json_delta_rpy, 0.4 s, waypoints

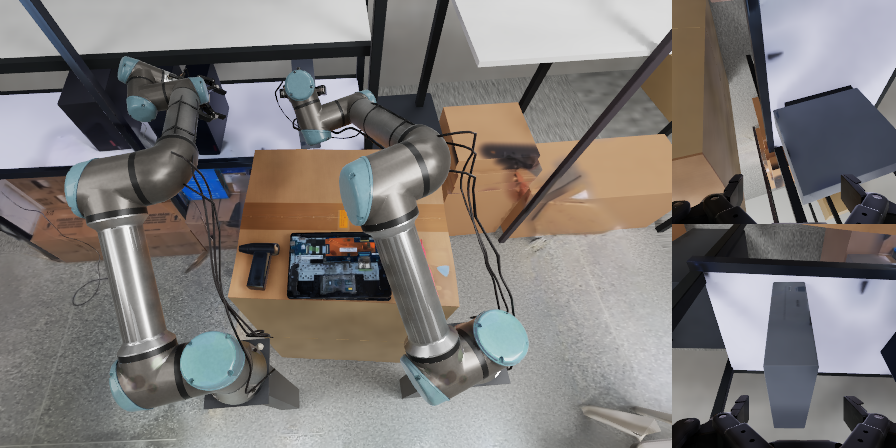R 844 94 153, 70 1 -71, -2 100 0, 87. L 858 369 113, 16 -74 -66, 96 -4 29, 88. Camera -143 40 1021, 48 -2 -88, -7 -100 -2

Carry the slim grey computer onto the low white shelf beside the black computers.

{"done": true}
